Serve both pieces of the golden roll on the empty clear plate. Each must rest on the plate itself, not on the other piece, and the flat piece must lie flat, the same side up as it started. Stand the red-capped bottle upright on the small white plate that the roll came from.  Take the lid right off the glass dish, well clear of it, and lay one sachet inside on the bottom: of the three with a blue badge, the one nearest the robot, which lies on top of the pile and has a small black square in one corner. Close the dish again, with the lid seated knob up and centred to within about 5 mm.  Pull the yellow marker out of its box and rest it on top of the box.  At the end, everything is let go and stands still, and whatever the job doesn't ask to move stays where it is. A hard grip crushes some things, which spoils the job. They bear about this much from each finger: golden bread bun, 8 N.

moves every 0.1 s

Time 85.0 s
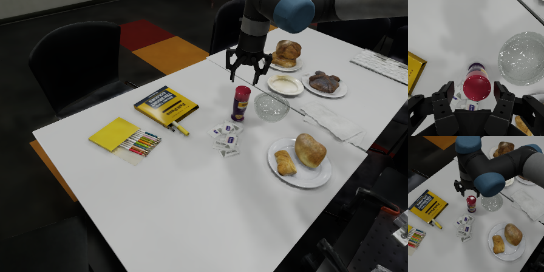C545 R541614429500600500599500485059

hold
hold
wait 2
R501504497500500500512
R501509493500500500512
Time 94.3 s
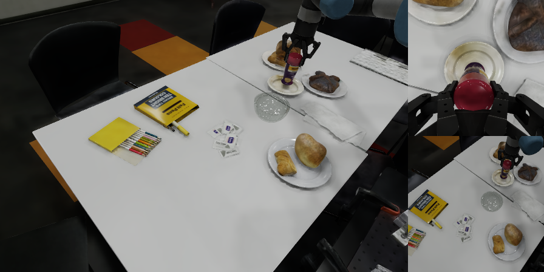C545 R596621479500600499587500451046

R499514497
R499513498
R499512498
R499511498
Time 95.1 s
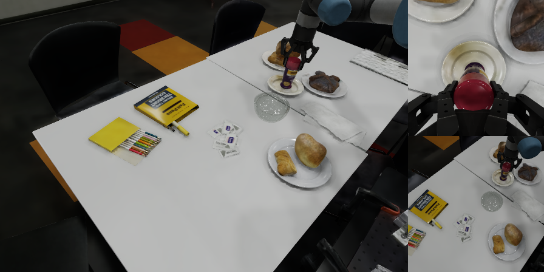C545 R596625479500600500587500451046

R499503499500499500518
R499502499500499500518
R499501499500500500518
R499500499500500500518
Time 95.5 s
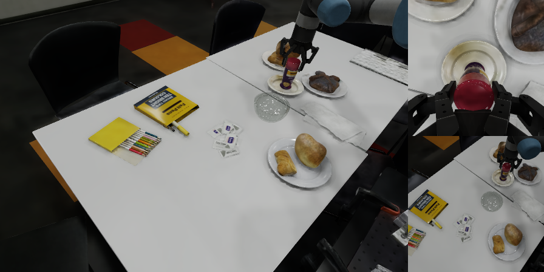C545 R596626478500600500587500451059

R499500499500500500511
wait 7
R501494501
R501490500
R501472500
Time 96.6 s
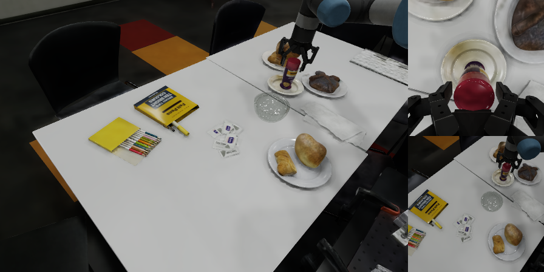C545 R596626478500600499587500451064

R501454501
R501458501
R500466501
R500478501
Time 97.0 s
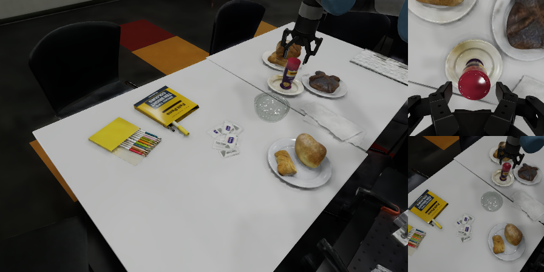C545 R596617478500600499587500451064

R500487501
R501492501
R501495501
R501498501
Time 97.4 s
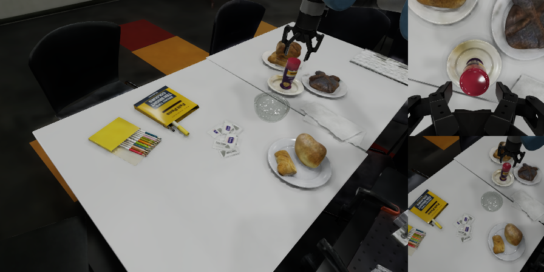C545 R596615478500600500587500451064

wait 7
R500502500
R500502499
R499502499
R499502499
R499502499
hold
hold
hold
hold
hold
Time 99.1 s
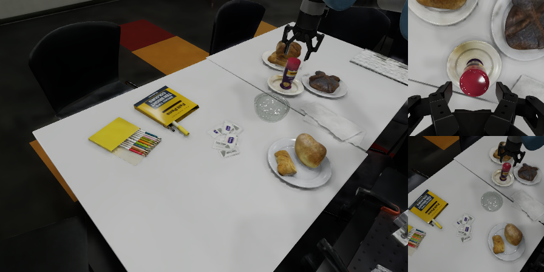C545 R596615478500600500587500451064

hold
R496500496
R486500484
R472499466500502500500
R457498444
R446497422501504500500
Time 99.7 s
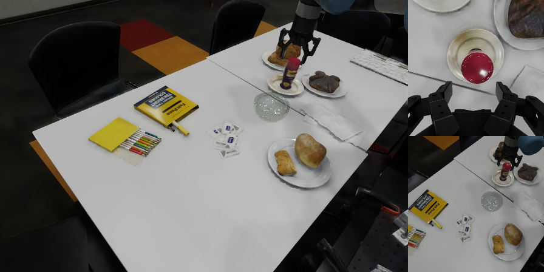C545 R590616471500600499587500450064

R441497404501504500500
R441499392501505500500
R447500390501505500500
R457500398501504500500
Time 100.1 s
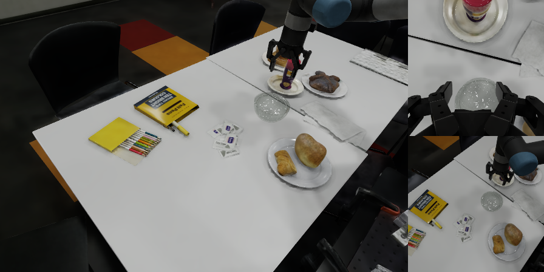C545 R576617447500600499585499447064

R469500419501503500500
R481498445
R490497468
R495496484
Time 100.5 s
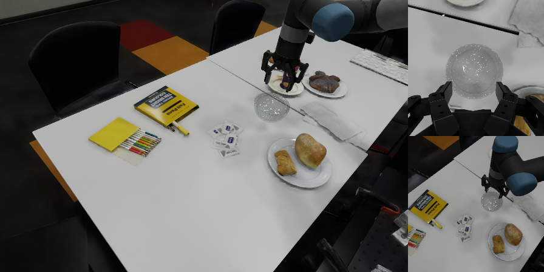C545 R570618431500600499584499445064

R498495494
R499495498
R500495500
R500496501
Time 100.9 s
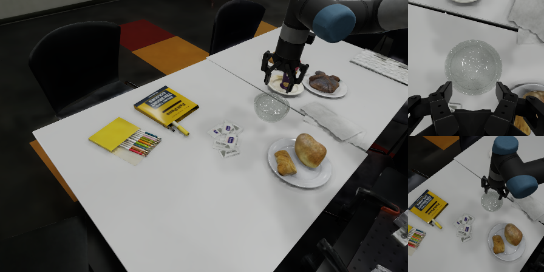C545 R570617429500600499584500445064

R500498502
R500499502
hold
hold
hold
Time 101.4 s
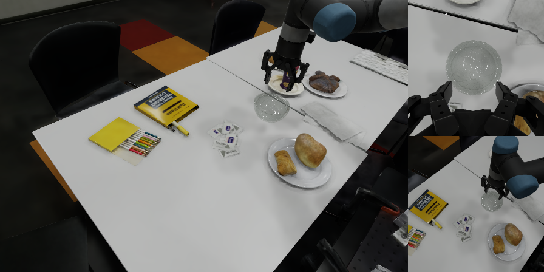C545 R570616430500600500584500445064

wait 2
R501502500
R501502500
R501502499
hold
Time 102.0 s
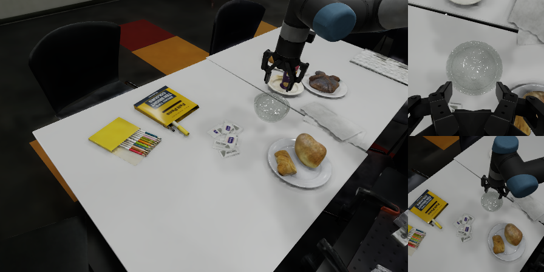C545 R570616430500600500584500445064

hold
hold
R502506503500500500470
R503511505500500500470
R503511506500500500470
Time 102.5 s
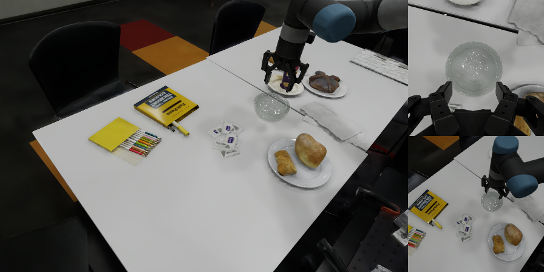C545 R570617430500600500584500445058

R502513505
R501513504500500500482
R500512503500500500495
R500511502
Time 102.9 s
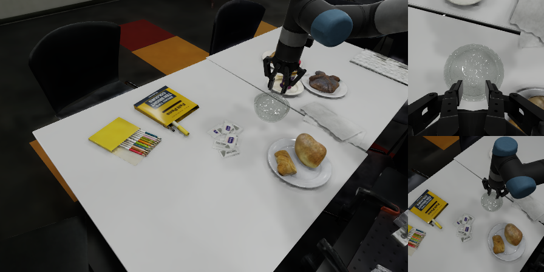C545 R570621431500600499584500445034

R500510501
R500508501
R500506500
R500504500
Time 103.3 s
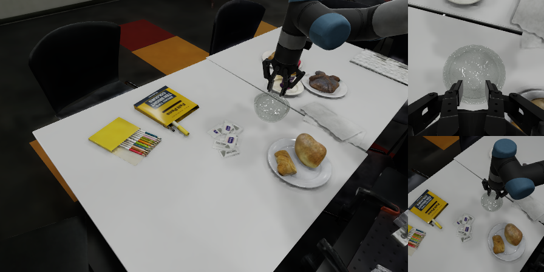C545 R570623432500600499584500445034

R500503500
hold
R500501500500500500472
R500501500500500500472
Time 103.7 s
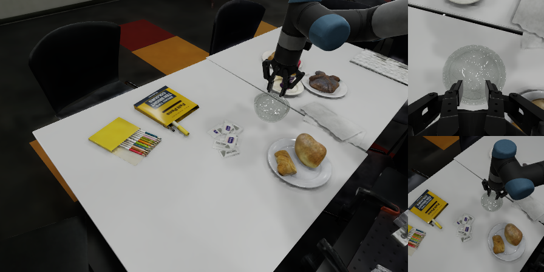C545 R570623432500600499584500445034

R500500500500500500472
hold
R500500500500500500484
R500500500500500500492
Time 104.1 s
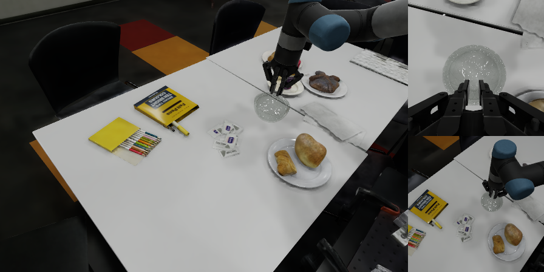C545 R570623432500600499584500445014

R500500500500500500492
R500500500500500500492
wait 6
R500496500
R500492500
R500475500
R500458500
R500442501
R500432501
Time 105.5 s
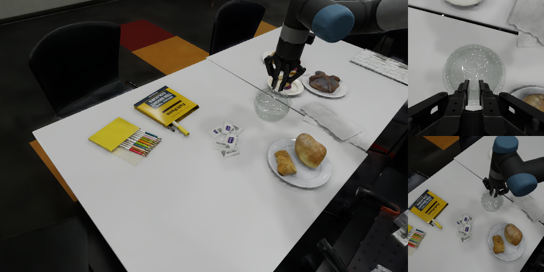C545 R571616431500600499584499445014

R499427502
R499424502
R499440502
R499457501
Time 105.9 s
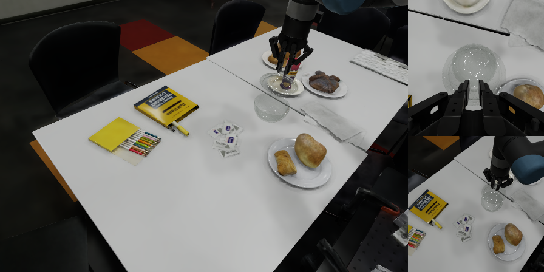C545 R571601431500600498584499445014

R500472501
R500483501
R499488501
R499491501
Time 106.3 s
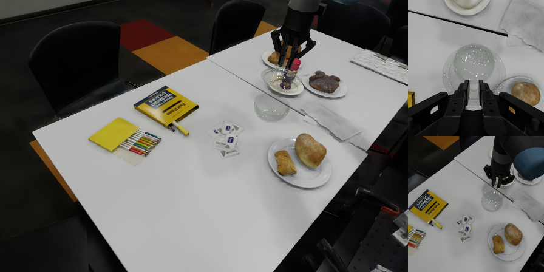C545 R571597431500600499584499445014

R499493501
R499495501
R500497501
hold
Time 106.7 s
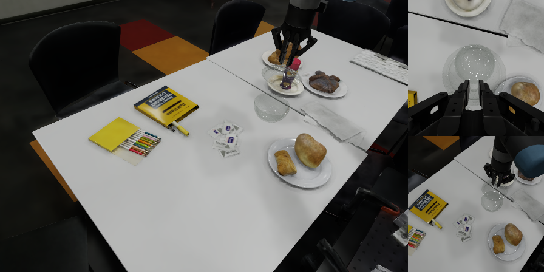C545 R570595432500600500584500445014

hold
R500502500
R500502499
R500502499
R500502499
R500502500
R500502500
R500502500
R500502499
R500502499
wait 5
R491506505
